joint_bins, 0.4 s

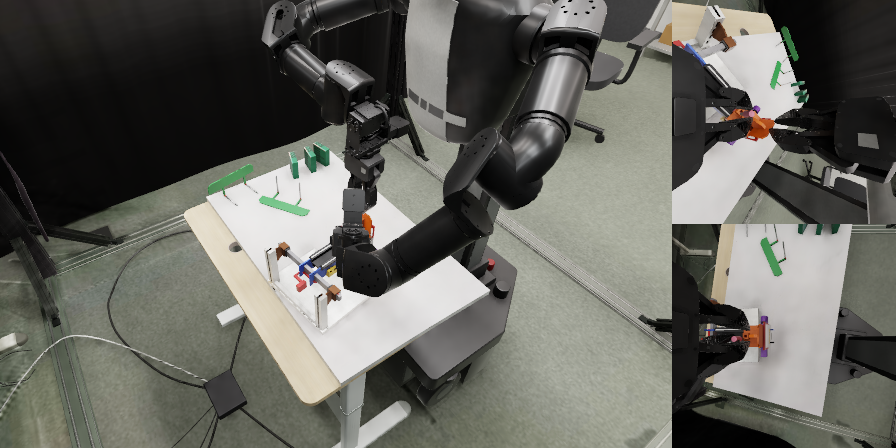R joints -74 -29 100 -119 28 -5 82, 275 -5 216, 2 1 -100, -15 99 1, 20. L joints -78 29 -132 -65 53 -40 -54, 323 15 183, -49 -69 -53, -80 59 -3, 13. Camera 788 645 964, -40 -59 -70, -83 56 0

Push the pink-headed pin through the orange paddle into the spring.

128 128 128 128 128 128 128 58 134 123 131 137 132 125 122 0
